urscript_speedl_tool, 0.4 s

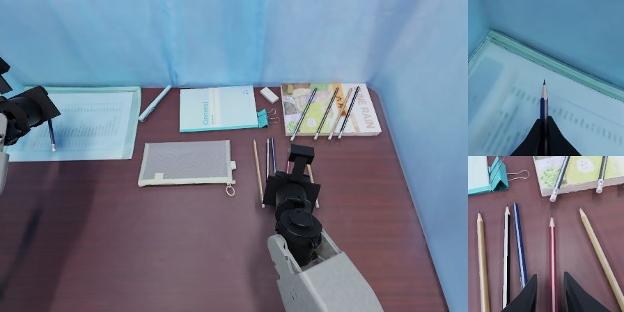R 126 525 204, 14 64 75, 98 1 -18, 24. L -445 469 360, -24 66 71, 90 -13 42, 6. Camera 553, 0 90 43, 100 0 0

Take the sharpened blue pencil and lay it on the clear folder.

speedl(in_tool([0.000, 0.000, 0.000, 0.01, 0.00, -0.01]), a=5) # right
rq_move(183) # right
speedl(in_tool([-0.053, -0.054, 0.103, 0.25, 0.05, 0.15]), a=5) # left
rq_move(255) # left
